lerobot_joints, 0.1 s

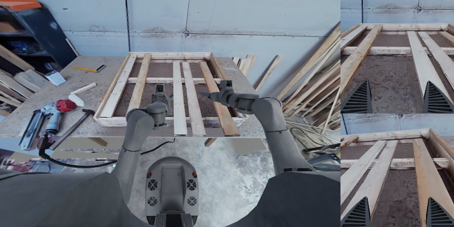R joints -58 -31 7 -125 53 -59 -18, 615 -267 161, 81 14 -57, 10 -99 -10, 119. L joints 61 2 26 -141 -28 67 50, 545 69 201, 85 0 -53, 0 -100 0, 119. Base. Head 0 54. Camera 58 23 667, 59 -1 -81, 0 -100 0
{"right_j1.pos": -58.1, "right_j2.pos": -30.9, "right_j3.pos": 7.2, "right_j4.pos": -125.5, "right_j5.pos": 52.8, "right_j6.pos": -58.5, "right_j7.pos": -18.4, "right_grip.pos": 99, "left_j1.pos": 60.7, "left_j2.pos": 2.3, "left_j3.pos": 25.9, "left_j4.pos": -140.9, "left_j5.pos": -28.3, "left_j6.pos": 66.7, "left_j7.pos": 50.0, "left_grip.pos": 99, "forward.pos": 0.0, "left.pos": 0.0, "turn_left.pos": 0.0, "pan.pos": 0.0, "tilt.pos": 54.0}

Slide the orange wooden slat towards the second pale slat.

{"right_j1.pos": -47.5, "right_j2.pos": -35.3, "right_j3.pos": -0.3, "right_j4.pos": -115.4, "right_j5.pos": 59.2, "right_j6.pos": -59.4, "right_j7.pos": -21.9, "right_grip.pos": 99, "left_j1.pos": 60.7, "left_j2.pos": 2.3, "left_j3.pos": 25.9, "left_j4.pos": -140.9, "left_j5.pos": -28.3, "left_j6.pos": 66.7, "left_j7.pos": 50.0, "left_grip.pos": 99, "forward.pos": -0.2, "left.pos": -0.2, "turn_left.pos": 0.0, "pan.pos": 0.0, "tilt.pos": 54.0}
